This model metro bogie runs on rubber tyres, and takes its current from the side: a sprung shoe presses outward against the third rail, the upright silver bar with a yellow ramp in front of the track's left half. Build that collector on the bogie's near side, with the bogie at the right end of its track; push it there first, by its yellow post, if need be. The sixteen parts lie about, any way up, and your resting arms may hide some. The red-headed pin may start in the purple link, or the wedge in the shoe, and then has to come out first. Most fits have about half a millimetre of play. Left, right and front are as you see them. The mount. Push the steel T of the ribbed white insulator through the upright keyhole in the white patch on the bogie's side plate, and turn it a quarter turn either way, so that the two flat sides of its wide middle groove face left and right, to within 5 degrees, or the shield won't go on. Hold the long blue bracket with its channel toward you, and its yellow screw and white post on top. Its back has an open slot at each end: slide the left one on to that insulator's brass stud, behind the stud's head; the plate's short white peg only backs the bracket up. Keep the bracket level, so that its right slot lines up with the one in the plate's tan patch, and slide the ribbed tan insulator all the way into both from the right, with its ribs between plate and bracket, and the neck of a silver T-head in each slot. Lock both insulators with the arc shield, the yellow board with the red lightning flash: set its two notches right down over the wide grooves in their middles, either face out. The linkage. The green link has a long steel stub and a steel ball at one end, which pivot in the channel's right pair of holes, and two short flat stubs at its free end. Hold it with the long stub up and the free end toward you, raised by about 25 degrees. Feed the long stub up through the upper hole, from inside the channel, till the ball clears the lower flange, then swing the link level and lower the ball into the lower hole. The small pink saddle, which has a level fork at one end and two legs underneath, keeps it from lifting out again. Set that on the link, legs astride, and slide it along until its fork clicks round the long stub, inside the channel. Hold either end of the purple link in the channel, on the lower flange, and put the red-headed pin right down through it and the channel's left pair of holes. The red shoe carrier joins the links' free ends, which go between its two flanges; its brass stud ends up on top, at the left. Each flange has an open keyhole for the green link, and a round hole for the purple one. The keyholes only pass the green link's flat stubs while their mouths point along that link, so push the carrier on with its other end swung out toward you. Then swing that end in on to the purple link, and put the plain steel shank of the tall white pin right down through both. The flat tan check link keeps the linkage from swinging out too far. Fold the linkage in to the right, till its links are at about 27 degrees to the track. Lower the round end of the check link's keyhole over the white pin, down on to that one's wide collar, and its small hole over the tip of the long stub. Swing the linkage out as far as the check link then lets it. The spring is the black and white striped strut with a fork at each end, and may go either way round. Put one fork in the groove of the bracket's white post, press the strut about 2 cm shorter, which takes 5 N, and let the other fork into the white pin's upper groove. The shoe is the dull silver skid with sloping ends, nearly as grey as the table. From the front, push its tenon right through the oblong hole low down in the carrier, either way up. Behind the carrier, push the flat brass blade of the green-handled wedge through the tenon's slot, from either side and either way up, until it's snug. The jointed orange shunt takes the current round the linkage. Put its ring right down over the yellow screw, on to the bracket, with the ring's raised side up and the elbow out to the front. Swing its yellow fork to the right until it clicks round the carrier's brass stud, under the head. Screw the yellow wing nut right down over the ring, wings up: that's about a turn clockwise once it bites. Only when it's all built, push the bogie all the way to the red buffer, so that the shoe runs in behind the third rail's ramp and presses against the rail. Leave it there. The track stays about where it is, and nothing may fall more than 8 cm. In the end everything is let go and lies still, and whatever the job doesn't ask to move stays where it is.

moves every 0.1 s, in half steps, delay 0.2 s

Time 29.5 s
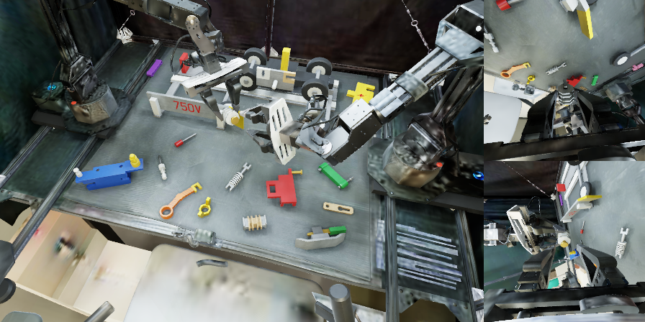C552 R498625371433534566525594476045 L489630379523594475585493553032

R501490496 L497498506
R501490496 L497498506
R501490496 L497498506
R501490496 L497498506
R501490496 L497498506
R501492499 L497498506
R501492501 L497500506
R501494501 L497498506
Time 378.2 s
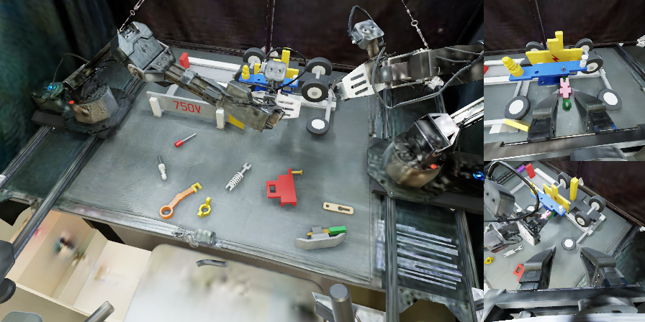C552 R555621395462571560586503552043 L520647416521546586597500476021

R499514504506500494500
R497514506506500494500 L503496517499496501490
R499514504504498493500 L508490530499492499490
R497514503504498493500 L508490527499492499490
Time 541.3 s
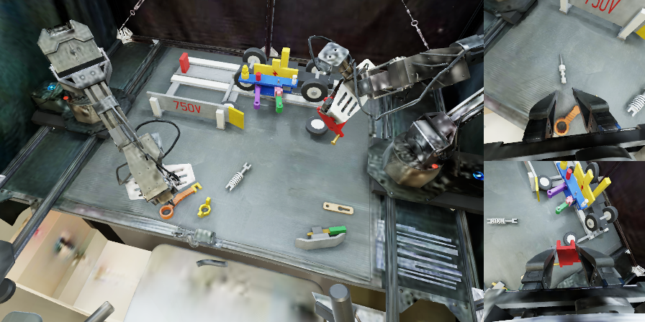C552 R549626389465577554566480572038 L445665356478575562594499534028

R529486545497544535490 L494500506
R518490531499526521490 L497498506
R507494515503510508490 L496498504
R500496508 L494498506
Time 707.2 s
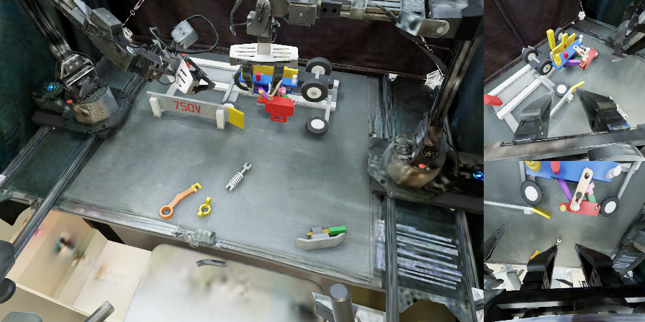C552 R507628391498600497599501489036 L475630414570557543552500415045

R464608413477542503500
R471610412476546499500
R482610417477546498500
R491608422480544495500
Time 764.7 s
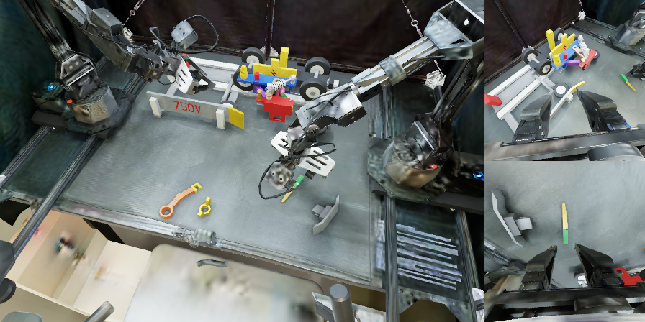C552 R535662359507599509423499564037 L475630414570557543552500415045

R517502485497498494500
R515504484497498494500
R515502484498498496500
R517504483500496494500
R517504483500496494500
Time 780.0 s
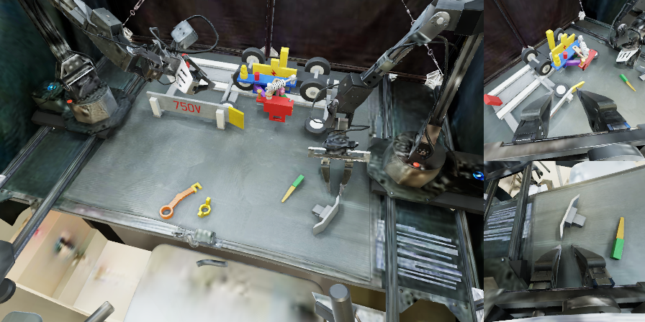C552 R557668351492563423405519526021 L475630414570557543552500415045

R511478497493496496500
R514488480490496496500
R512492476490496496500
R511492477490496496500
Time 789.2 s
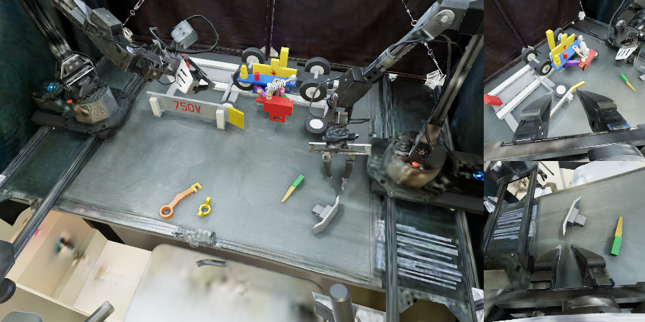C552 R559666351495562421406523523021 L475630414570557543552500415045

R498488487
R500490486
R501490484494498500500
R504490482493498499500
R504490482493498499500
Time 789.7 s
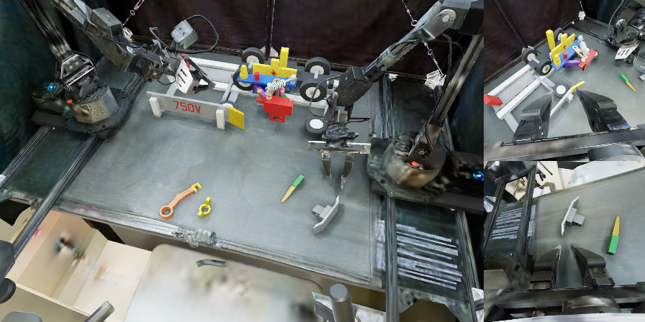C552 R558666352494562422405522524021 L475630414570557543552500415045

R505492480493498499500
R505492480493498499500
R505492480493498499500
R507492481494498497500
R505492480493498496500
R505492480491498497500
R508492480491498497500
R507492479491498497500
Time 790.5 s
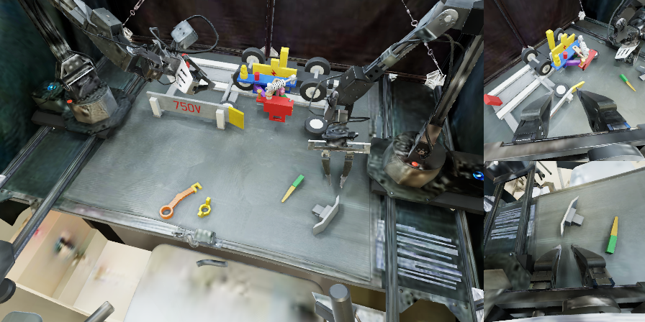C552 R558666352493562422405521525021 L475630414570557543552500415045

R507492479491498497500
R507492479491496497500
R508492477491496497500
R517504456490494493500
R525514439488492492500
R528514438490492490500
R527514440490494490500
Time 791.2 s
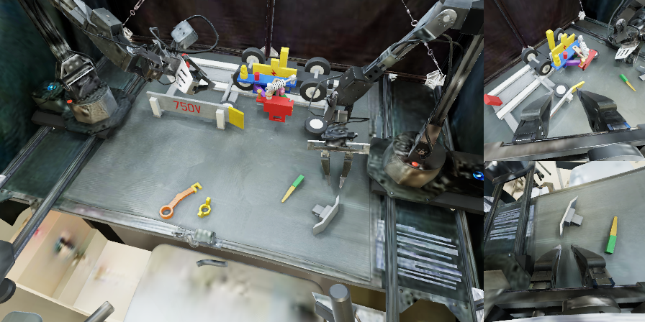C552 R558667350494562422405521524021 L475630414570557543552500415045

R521516443490496493500
R519510451490496493500
R519508457493496493500
R520508458493496493500
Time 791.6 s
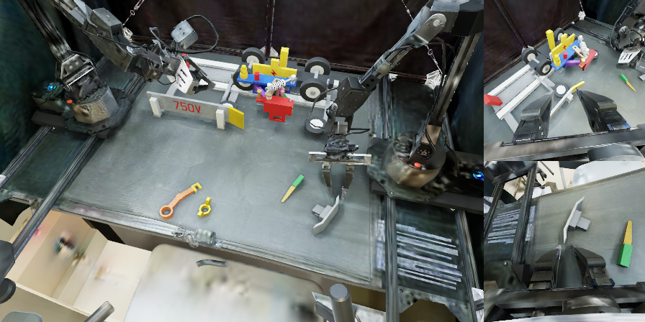C552 R558671345496561421405523523021 L475630414570557543552500415045

R520504461493496493500
R518502470494496494500
R500500500500500500500
hold
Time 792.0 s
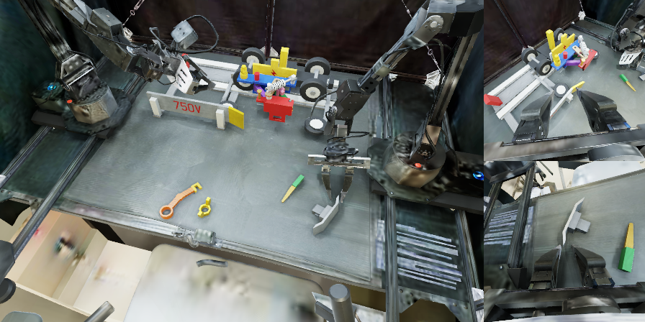C552 R557671345494562422405521524020 L475630414570557543552500415045

R513502493
R512502487
R511502486
R512502484
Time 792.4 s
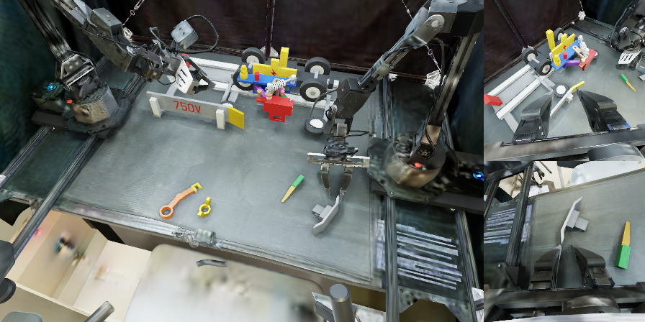C552 R557671345493563422405519524021 L475630414570557543552500415045

R511502486
R512502484496500496500
R512502484
R511502486497502494500
R511502486497502494500
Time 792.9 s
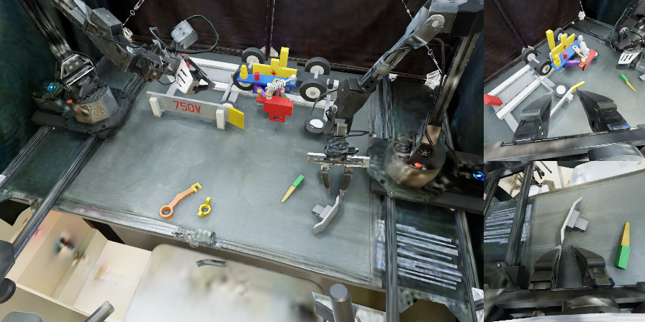C552 R557671345493563422405519524021 L475630414570557543552500415045

R511502486497502494500
R512500484496500496500
R512502484497500494500
R512502484497500494500
R512502484497500494500
R514500483494500494500
R512500484496500496500
R512500484497500494500
R512502484497500494500
R512502484496500496500
R512502484494500494500
R512502484496500493500
R514500483496500493500
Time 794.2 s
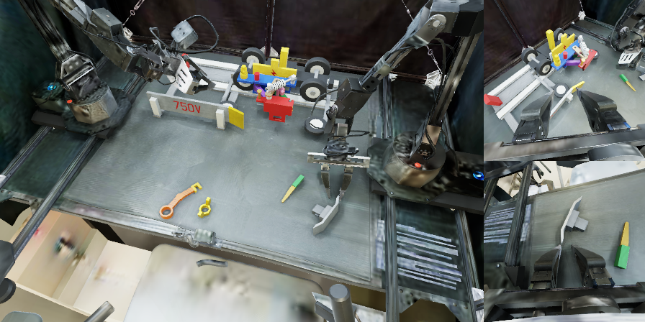C552 R557671345493563423405518524021 L475630414570557543552500415045

R512502484496500493500
R514502486497500494500
R512500484496500496500
R514500483494500494500
R512502484496500493500
R514502483496500493500
R514502483496500493500
R514500483496500493500
R514500483496500493500
R512502484496500496500
R512500484496500496500
R512500484497500494500
R511502486497500494500
R512502484494500494500
R514502483494500494500
R514500483496500493500
R512502484497500494500
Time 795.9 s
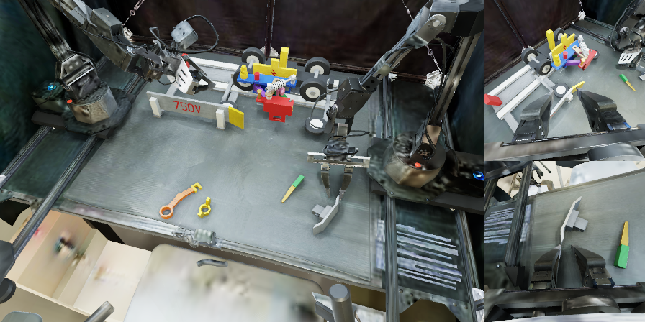C552 R557671346492563423405518525021 L475630414570557543552500415045

R514502483497500494500
R512502484496498496500
R512500484496498496500
R512502484497500494500
R508490497
R506482511499500499500
R506470522
R506462522494498500500
R509462517491498497500
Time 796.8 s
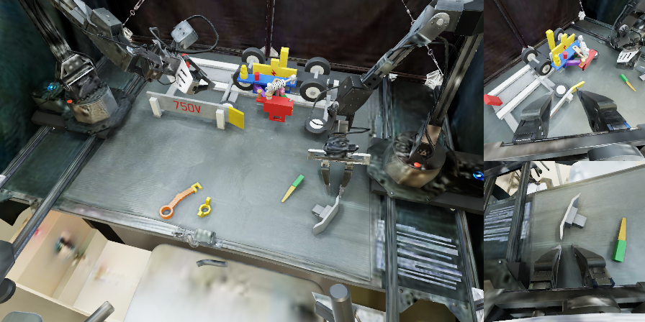C552 R557670350491565424405518526021 L475630414570557543552500415045

R509466514493498496500
R511478497493496496500
R514488480491494495500
R512494476490494496500
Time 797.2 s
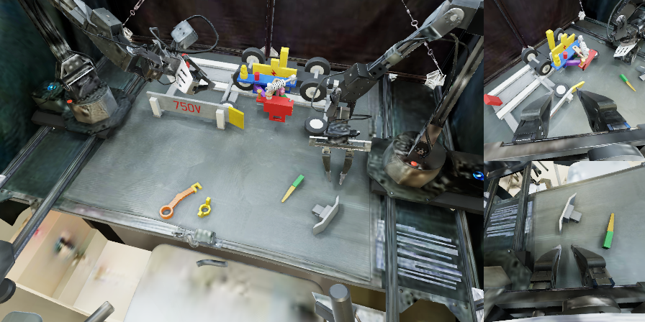C552 R558665355491565425405518527021 L475630414570557543552500415045

R511494474490496496500
R508494477490496496500
R509494476490496496500
R508494474490496496500
R506492476491496497500
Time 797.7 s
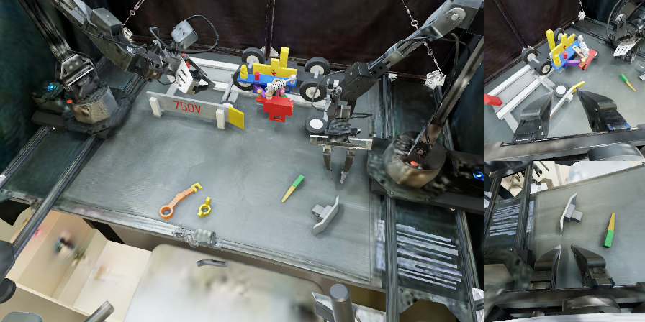C552 R558665355492565424405519526021 L475630414570557543552500415045

R508492477491496497500
R505492477491496497500
R505492477491496497500
R508492477491496497500
R507494479491498497500
R508492477491496497500
R506492476491496497500
R508494477493498496500
R508494477491498497500
R508492477491496497500
R512488464486494492500
R517484456480492486500
R516486457480492486500
R510492460487494490500
R506500462491496495500
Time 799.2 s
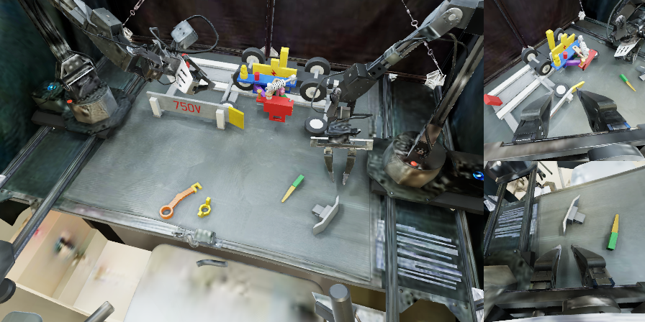C552 R560664353496561421406524524021 L475630414570557543552500415045

R506502462491496495500
R510504460491496495500
R513504463491496495500
R511498471491498497500
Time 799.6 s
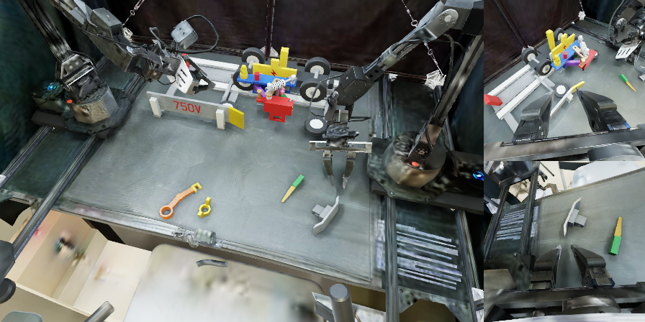C552 R559665351496561421406524524021 L475630414570557543552500415045

R509492479491500497500
R509492479491500497500
R512492478493498496500
R512492476493498496500
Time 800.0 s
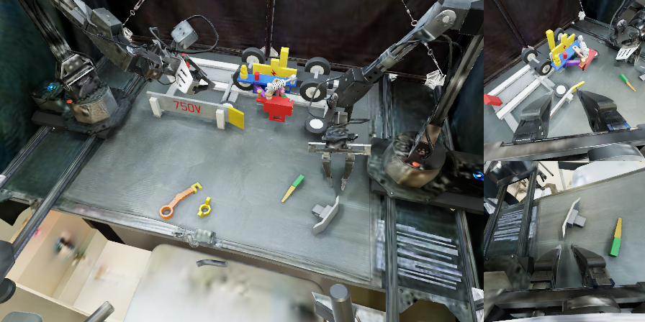C552 R558666351495561421406523524021 L475630414570557543552500415045

R512492476491498497500
R514494477490496496500
R514492477491498495500
R514494474491498495500
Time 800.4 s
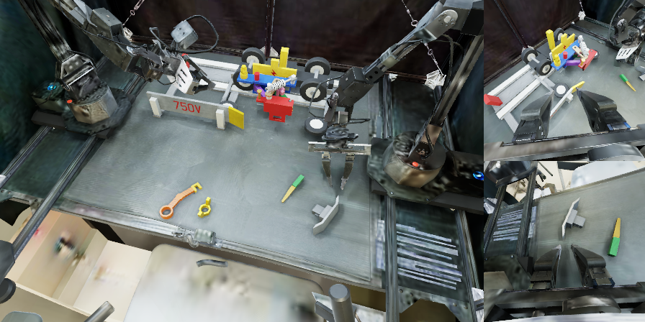C552 R558666351494562421406522524021 L475630414570557543552500415045

R514494474491498495500
R512492476491498495500
R512492476491496495500
R515492476491496495500
R515492476491498495500
R514492474490498496500
R512492476490498496500
R508492480491498497500
R505492486493496499500
R503492491494498500500
R503492489494496500500
R502492486494496500500
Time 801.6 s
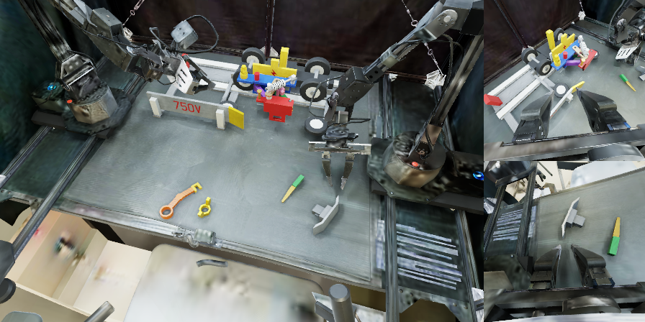C552 R558666351494562422406522525021 L475630414570557543552500415045

R504492482493496499500
R505492480493496499500
R505492480493496499500
R505492480493496499500
R505492480493496499500
R504492482493496499500
R504490482493496499500
R505494483494498497500
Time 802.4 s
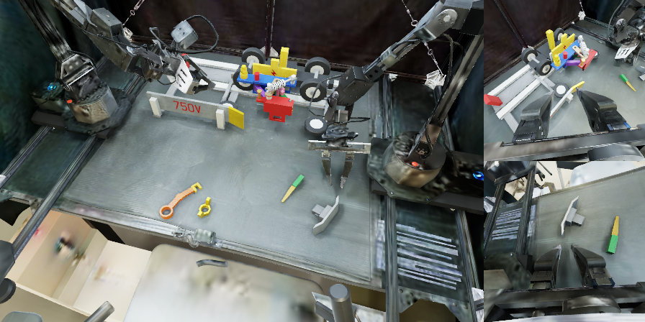C552 R558666352494562422406522525021 L475630414570557543552500415045

R505494483494498497500
R504494484
R504494484
R504494484
R504494484
R504494484
R504494484
R504496487
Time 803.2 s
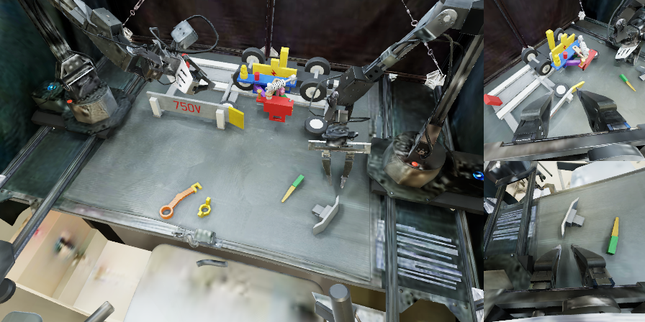C552 R558665351494561421406522524021 L475630414570557543552500415045

R505498491
R504498493
R504498493
R504500493
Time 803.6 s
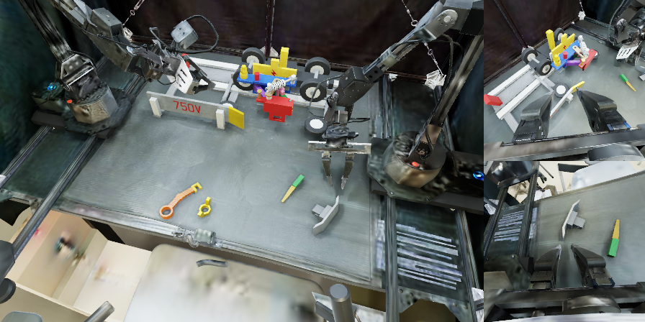C552 R558665350494560420405522524021 L475630414570557543552500415045

R504500493
R506500494
R506500494
R506500494
R506500494
R504500493
R504500493
R504500496
R503500497
R504500496
R512512476497498497500
R519522460496496493500
R520520464496496493500
R515520467
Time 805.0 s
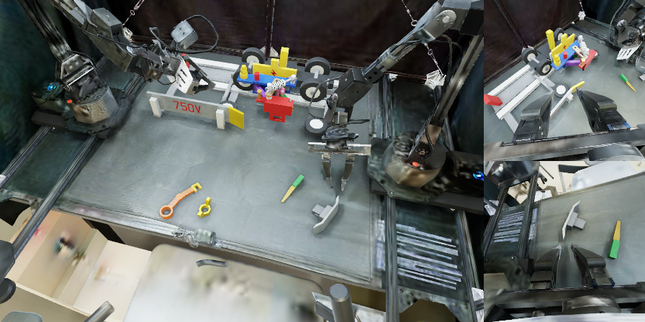C552 R558666348496559420405524523021 L475630414570557543552500415045

R509520470
R506518473
R508516477
R508514480
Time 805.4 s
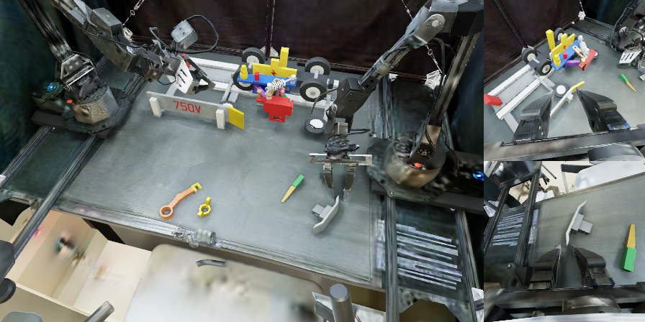C552 R559669343497559419406525522021 L475630414570557543552500415045

R510512484
R504506493501500499500
R500502500503500500500
R497502503503500503500
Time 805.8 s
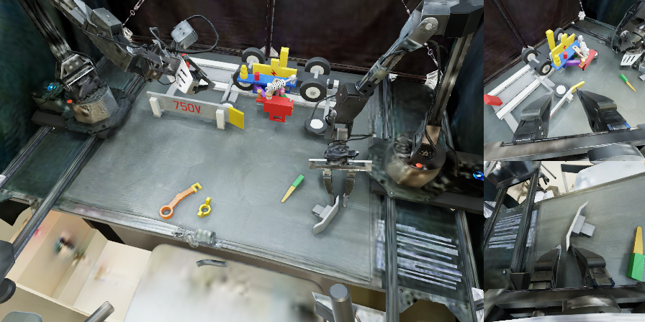C552 R559671341496559419406525522021 L475630414570557543552500415045

R492500506
R492500506
R494500506
R496500504
R497500503
